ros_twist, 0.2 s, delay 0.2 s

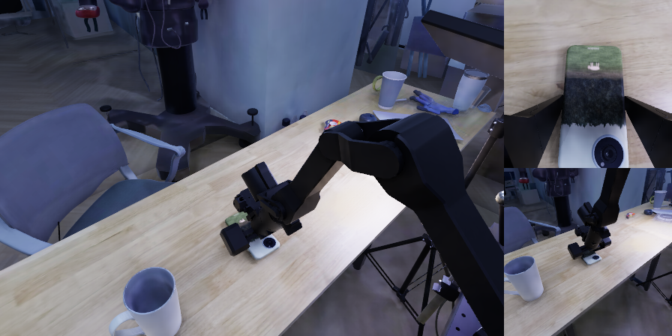R 496 -94 15, 52 -10 -85, -19 -98 0, 71. Camera 165 248 595, 54 -56 -62, -72 -70 0

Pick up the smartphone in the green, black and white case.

twist: {linear: {x: 0.003, y: -0.003, z: 0.004}, angular: {x: -0.01, y: -0.02, z: 0.00}}
gripper: {position: 0.086}
